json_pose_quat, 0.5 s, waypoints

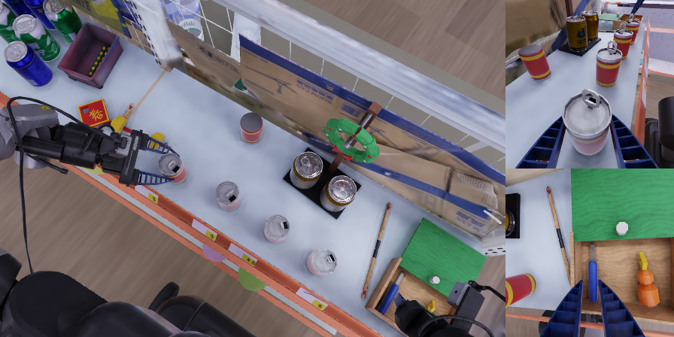R 321 -275 68, 36 23 -90, -6 -96 -26, 20. L 311 289 54, 36 -87 -35, -92 -38 1, 52. Camera 201 4 843, 25 15 -96, 52 -85 0
{"right": {"position": [0.321, -0.275, 0.068], "rotation": [0.126, -0.974, 0.052, -0.180], "gripper": 0.020}, "left": {"position": [0.311, 0.289, 0.054], "rotation": [0.319, 0.684, -0.454, 0.474], "gripper": 0.052}}

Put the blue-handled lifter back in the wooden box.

{"left": {"position": [0.311, 0.288, 0.047], "rotation": [0.321, 0.683, -0.452, 0.476], "gripper": 0.085}}
